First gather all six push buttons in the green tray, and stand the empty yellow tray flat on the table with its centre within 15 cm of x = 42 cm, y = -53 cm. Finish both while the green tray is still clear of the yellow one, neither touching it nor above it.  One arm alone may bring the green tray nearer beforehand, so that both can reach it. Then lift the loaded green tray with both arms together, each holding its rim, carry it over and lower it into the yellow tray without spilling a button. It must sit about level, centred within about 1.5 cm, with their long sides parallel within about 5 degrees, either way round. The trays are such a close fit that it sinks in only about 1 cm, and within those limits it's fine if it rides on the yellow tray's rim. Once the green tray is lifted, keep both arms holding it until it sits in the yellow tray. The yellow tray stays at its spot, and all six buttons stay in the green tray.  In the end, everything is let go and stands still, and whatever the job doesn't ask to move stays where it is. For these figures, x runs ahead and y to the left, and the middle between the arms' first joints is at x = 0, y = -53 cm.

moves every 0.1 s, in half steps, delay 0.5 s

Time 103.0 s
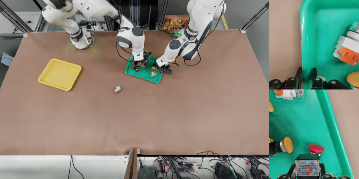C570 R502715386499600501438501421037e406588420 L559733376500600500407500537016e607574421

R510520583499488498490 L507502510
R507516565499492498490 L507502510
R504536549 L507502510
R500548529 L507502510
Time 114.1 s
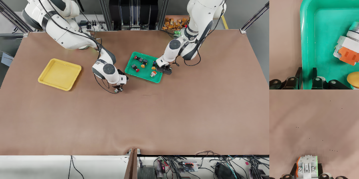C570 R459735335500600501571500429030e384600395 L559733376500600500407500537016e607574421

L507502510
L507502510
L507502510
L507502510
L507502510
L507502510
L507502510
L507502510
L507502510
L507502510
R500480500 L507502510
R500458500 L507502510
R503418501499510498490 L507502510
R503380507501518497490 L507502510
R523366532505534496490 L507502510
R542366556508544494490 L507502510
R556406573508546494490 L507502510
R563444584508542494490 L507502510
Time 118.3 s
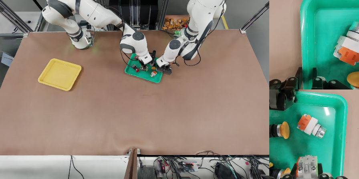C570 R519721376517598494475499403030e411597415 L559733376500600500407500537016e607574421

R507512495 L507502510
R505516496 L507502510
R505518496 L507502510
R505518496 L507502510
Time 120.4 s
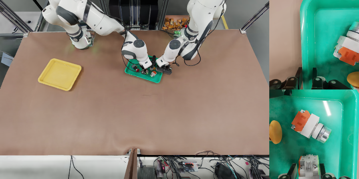C570 R521733375519598495474500403042e416605412 L559733376500600500407500537016e607574421

L507502510
L507502510
L507502510
R495480502 L507502510
R491458504 L507502510
R485422505502506499500 L507502510
R475390509504512500500 L507502510
R454360516507518501500 L507502510
R431344522511524500500 L507502510
R405370522513524501500 L507502510
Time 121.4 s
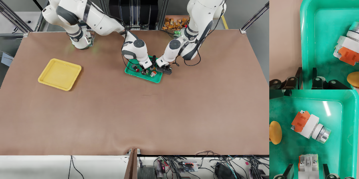C570 R521733375519598495474500403047e416605412 L559733376500600500407500537016e607574421

R383404521512522501500 L507502510
R371438520512520501500 L507502510
R393466521510516502500 L507502510
R397482519511514500500 L507502510
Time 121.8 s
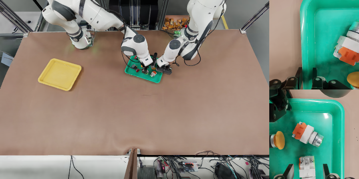C570 R522720373521598493469500405047e412599414 L559733376500600500407500537016e607574421

R401488518510516498500 L507502510
R393492515509516496500 L507502510
R407490513507512497500 L507502510
R404486510507512497500 L507502510
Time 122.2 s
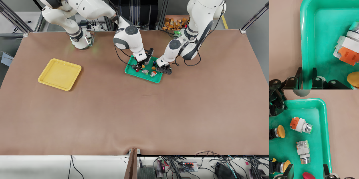C570 R511705372520598493459502409047e402586419 L559733376500600500407500537016e607574421

R399484510507512495500 L507502510
R392484508507512495500 L507502510
R406484509505508496500 L507502510
R403486508504510498500 L507502510
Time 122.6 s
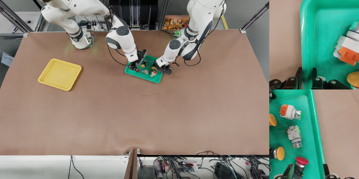C570 R498705371520598495451505413047e396581422 L559733376500600500407500537016e607574421

R401486509503510497500 L507502510
R394486507505512496500 L507502510
R407486508503510497500 L507502510
R404486505501510497500 L507502510
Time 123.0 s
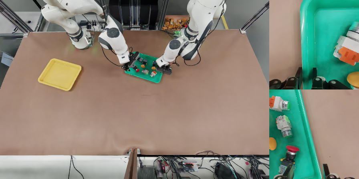C570 R487705370521598496444509417047e390576424 L559733376500600500407500537016e607574421

R402484506501512497500 L507502510
R393486506503512497500 L507502510
R409486507501510497500 L507502510
R406486504501510497500 L507502510
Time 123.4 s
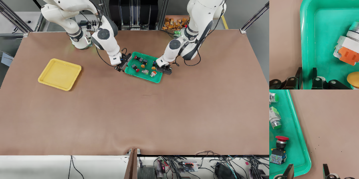C570 R475705368522597497439511422047e385573428 L559733376500600500407500537016e607574421

R404486505501512497500 L507502510
R394486503501512497500 L507502510
R410486505499510498500 L507502510
R406486504499510498500 L507502510
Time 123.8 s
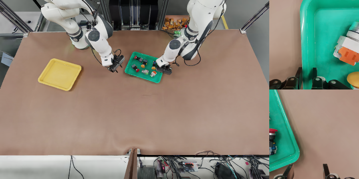C570 R462705367523597497434514427047e381570433 L559733376500600500407500537016e607574421

R403486503501512497500 L507502510
R392488502501514497500 L507502510
R408488504501510497500 L507502510
R406486504503510497500 L507502510
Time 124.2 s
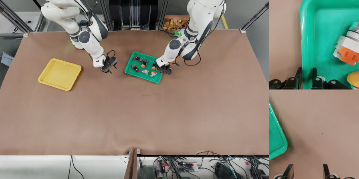C570 R451705365524597497429516432047e378568437 L559733376500600500407500537016e607574421

R405486507503512497500 L507502510
R398484506505512496500 L507502510
R414484509503510497500 L507502510
R413484510503510497500 L507502510
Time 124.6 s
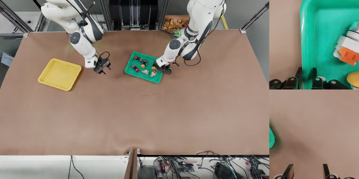C570 R439705363525597496424517437047e376566441 L559733376500600500407500537016e607574421

R412484513502512495500 L507502510
R403484512504512494500 L507502510
R417484515504510494500 L507502510
R417484515504510494500 L507502510
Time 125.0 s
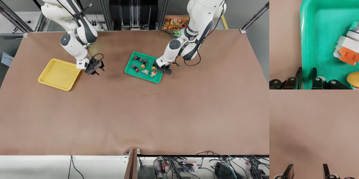C570 R426705361525597496420518443047e374565444 L559733376500600500407500537016e607574421

R415484516502512495500 L507502510
R407484517504512494500 L507502510
R425484518501510493500 L507502510
R423484519501510493500 L507502510
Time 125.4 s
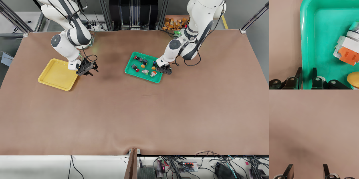C570 R413705360525597495416519450047e371565447 L559733376500600500407500537016e607574421

R421484520501512493500 L507502510
R410484520503514492500 L507502510
R426484522501510493500 L507502510
R424484521501510493500 L507502510
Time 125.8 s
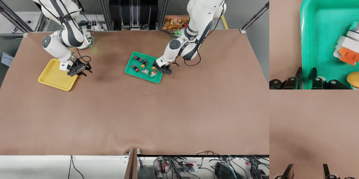C570 R401705359525597496412521456047e369564448 L559733376500600500407500537016e607574421

R423484523501510493500 L507502510
R413484525501512493500 L507502510
R428484525501508493500 L507502510
R424484527501508493500 L507502510
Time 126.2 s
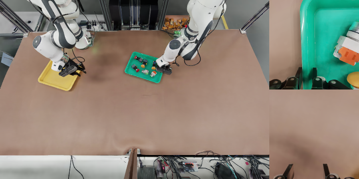C570 R388705359526597495410522464047e367564450 L559733376500600500407500537016e607574421

R423484529502508495500 L507502510
R413484530502510495500 L507502510
R430484529500506496500 L507502510
R426484530500506496500 L507502510
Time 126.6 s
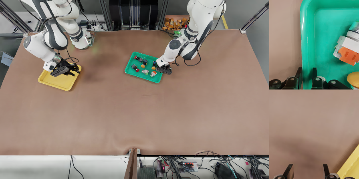C570 R376705359527596495407524471047e366564450 L559733376500600500407500537016e607574421

R424484531500508496500 L507502510
R415484531502510495500 L507502510
R431484528500506496500 L507502510
R431482528500506496500 L507502510
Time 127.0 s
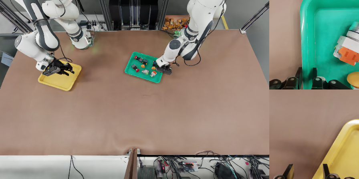C570 R364705360528596494406526479047e363564451 L559733376500600500407500537016e607574421

R429482527502506495500 L507502510
R419484529502508495500 L507502510
R434484523501506493500 L507502510
R430486524501508493500 L507502510
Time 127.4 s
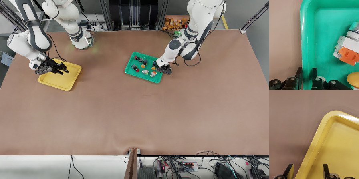C570 R352706363528596494405527487047e361564451 L559733376500600500407500537016e607574421

R426490526502508495500 L507502510
R417494530502508495500 L507502510
R433496525502506495500 L507502510
R431498526503506492500 L507502510
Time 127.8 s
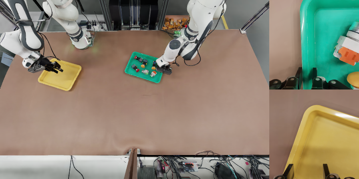C570 R340705366529596493404528494047e360564451 L559733376500600500407500537016e607574421

R427500528504506494500 L507502510
R417500530504508494500 L507502510
R433500525502506495500 L507502510
R431500528501506493500 L507502510
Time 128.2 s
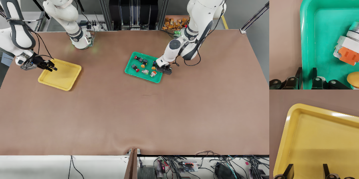C570 R329703369529595492404529501047e358564452 L559733376500600500407500537016e607574421

R429498532503506492500 L507502510
R419498536503508492500 L507502510
R434498529501506493500 L507502510
R432498530502506495500 L507502510
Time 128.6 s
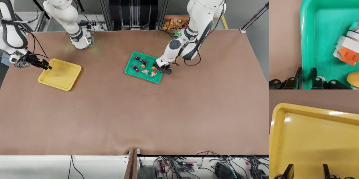C570 R317704373529595491405530509047e355564451 L559733376500600500407500537016e607574421

R429498533504506494500 L507502510
R422498537504508494500 L507502510
R437498530501506493500 L507502510
R432506530501506493500 L507502510
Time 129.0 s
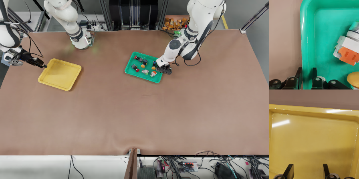C570 R306704377530595490406531516047e352565449 L559733376500600500407500537016e607574421

R436514528501506493500 L507502510
R440518527501506493500 L507502510
R445518524501504493500 L507502510
R463512514499500492500 L507502510
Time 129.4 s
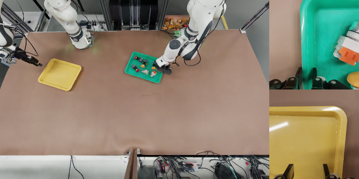C570 R295704381530595490408531523047e348566446 L559733376500600500407500537016e607574421

R479516507497498493500 L507502510
R491520500495496493500 L507502510
R498522496493496494500 L507502510
R500520496493496494500 L507502510
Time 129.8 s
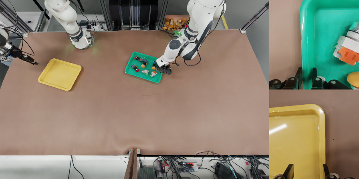C570 R285705386530595490410531530047e344567443 L559733376500600500407500537016e607574421

R497518493491498495500 L507502510
R494518492489498496500 L507502510
R493518490489498496500 L507502510
R493518490490498498500 L507502510
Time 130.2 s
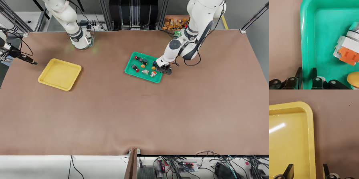C570 R280709388530595492410531532047e340569439 L559733376500600500407500537016e607574421

R495512489490500498500 L507502510
R499508487490500498500 L507502510
R501502487489500496500 L507502510
R501500487488498497500 L507502510
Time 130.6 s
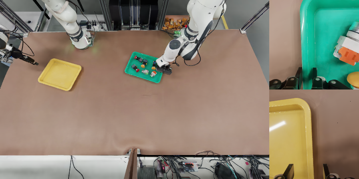C570 R280712389531595494410532531047e339570437 L559733376500600500407500537016e607574421

R501498487488498497500 L507502510
R501498487489498496500 L507502510
R501498487489500496500 L507502510
R502498486489500496500 L507502510
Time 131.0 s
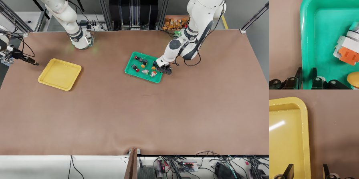C570 R279714390531595494410532532047e338571436 L559733376500600500407500537016e607574421

R503500488489500496500 L507502510
R503500488489500496500 L507502510
R503500488489500496500 L507502510
R503500488489500496500 L507502510
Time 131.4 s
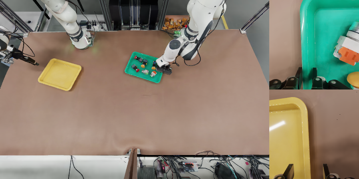C570 R279714389531595494410532531047e337571436 L559733376500600500407500537016e607574421

R503500488489498496500 L507502510
R502500490492498497500 L507502510
R502498495 L507502510
R503498492 L507502510
R505498491 L507502510
R505498491 L507502510
R505498491 L507502510
R503498492 L507502510
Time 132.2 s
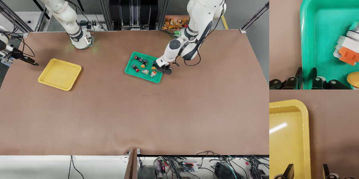C570 R279714389532594491411533530047e337571436 L559733376500600500407500537016e607574421

R503498492 L507502510
R504498494 L507502510
R503498497 L507502510
R503498497 L507502510
R503498497 L507502510
R509512496 L507502510
R516526497 L507502510
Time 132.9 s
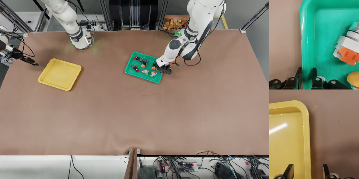C570 R279714388532594491411533530047e337571436 L559733376500600500407500537016e607574421

R522542499 L507502510
R524554500 L507502510
R525562502 L507502510
R525562502 L507502510
R519544503 L507502510
R516538502 L507502510
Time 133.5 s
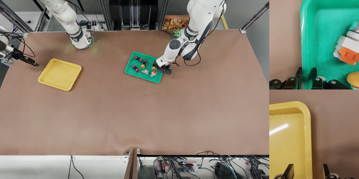C570 R280715388533594490411535529047e336572435 L559733376500600500407500537016e607574421

R513532501 L507502510
R512528501 L507502510
R511524504 L507502510
R511522504 L507502510
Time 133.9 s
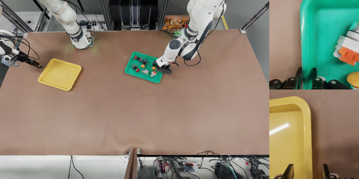C570 R283723387534593490411536529047e334574431 L559733376500600500407500537016e607574421

R511520504 L507502510
R511520504 L507502510
R511520504 L507502510
R510520507 L507502510
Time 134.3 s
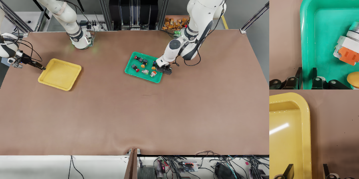C570 R285728386534593490411536529047e332576428 L559733376500600500407500537016e607574421

R508516508 L507502510
R506510508 L507502510
R505504507 L507502510
R502502505 L507502510
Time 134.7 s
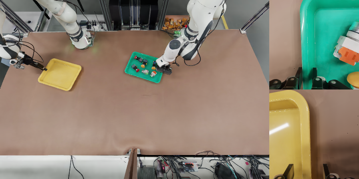C570 R286731386534593490411536529047e331577426 L559733376500600500407500537016e607574421

R502500505 L507502510
R502500505 L507502510
R502500505 L507502510
R502500505 L507502510
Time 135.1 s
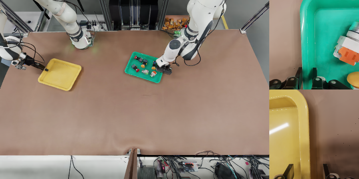C570 R287733386534593490411536529047e331578425 L559733376500600500407500537016e607574421

R502500505 L507502510
R505500507 L507502510
R506498504 L507502510
R505496502 L507502510
R503494501 L507502510
R503494501 L507502510
R503494501 L507502510
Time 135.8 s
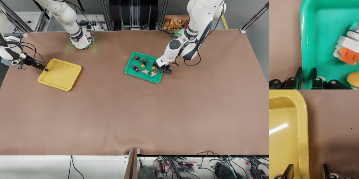C570 R286733386533594490411535529047e331578425 L559733376500600500407500537016e607574421

R503494501 L507502510
R503494501 L507502510
R503494501 L507502510
R502494499 L507502510
R502492499 L507502510
R502492499 L507502510
R502492499 L507502510
R502494499 L507502510
R502494499 L507502510
R503494501 L507502510
R503496501 L507502510
R503496501 L507502510
R502496499 L507502510
R502496499 L507502510
R502496499 L507502510
R502496499498500501460 L507502510
R502496499498500501460 L507502510
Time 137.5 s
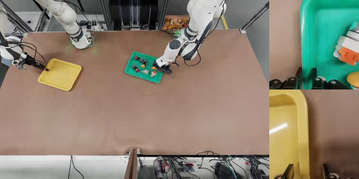C570 R287734387533594490411534529047e331578425 L559733376500600500407500537016e607574421

R502496499500500500460 L507502510
R502496499500500500471 L507502510
R498498501501500502485 L507502510
R496498502501502502485 L507502510
R496498502501502502485 L507502510
L507502510
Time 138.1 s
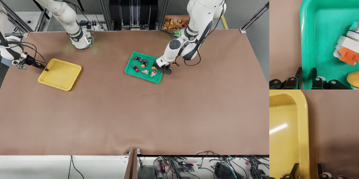C570 R287733387533594490411535529022e331578425 L559733376500600500407500537016e607574421

L507502510
L507502510
L507502510
L507502510
L507502510
L507502510
L507502510
L507502510
L507502510
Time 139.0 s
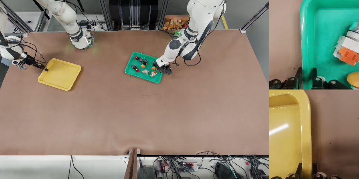C570 R287733386533594489411535529015e331577426 L559733376500600500407500537016e607574421

L507502510
L507502510
R502486499 L507502510
R504474500 L507502510
R532468493 L507502510
R562466486 L507502510
R590474482 L507502510
R611482475503494497490 L507502510
R612490477503494497490 L507502510
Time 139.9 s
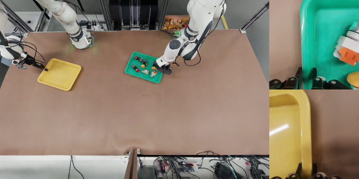C570 R287733386532594489411534530015e332577426 L559733376500600500407500537016e607574421

R614494476501494497490 L507502510
R611496475 L507502510
R610496476 L507502510
R611496475 L507502510
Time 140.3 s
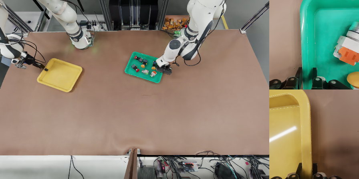C570 R292729384531594488411533532015e335574429 L559733376500600500407500537016e607574421

R612496472 L507502510
R609496474 L507502510
R611494473500498496490 L507502510
R612494472 L507502510
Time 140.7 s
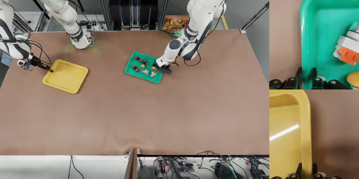C570 R306729380531595489411533531015e341572430 L559733376500600500407500537016e607574421

R609494474 L507502510
R612494472 L507502510
R613494474 L507502510
R611494475 L507502510
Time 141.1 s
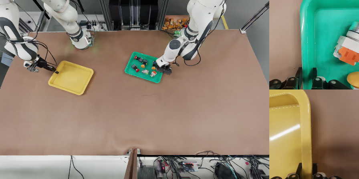C570 R319729376531595489410533531015e346570431 L559733376500600500407500537016e607574421

R611494475 L507502510
R613494474500500496490 L507502510
R609494474 L507502510
R611494475 L507502510
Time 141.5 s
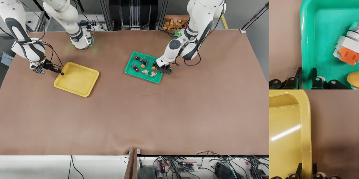C570 R332729372531595489411533531015e350570430 L559733376500600500407500537016e607574421

R613494474 L507502510
R611494475 L507502510
R613494474 L507502510
R615496473 L507502510
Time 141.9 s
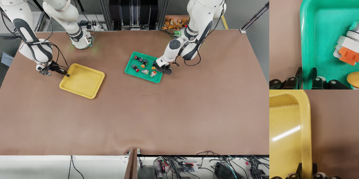C570 R346729368531595489411533532015e355569430 L559733376500600500407500537016e607574421

R612496470 L507502510
R614498467499498494490 L507502510
R617500464499498494490 L507502510
R613502463499498494490 L507502510
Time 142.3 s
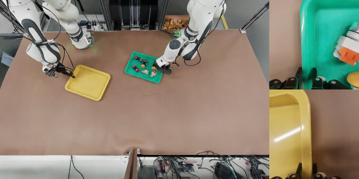C570 R359728364530595489411532532015e359569429 L559733376500600500407500537016e607574421

R617506464502498495490 L507502510
R619510463502498495490 L507502510
R617514464504498494490 L507502510
R617516464504498494490 L507502510
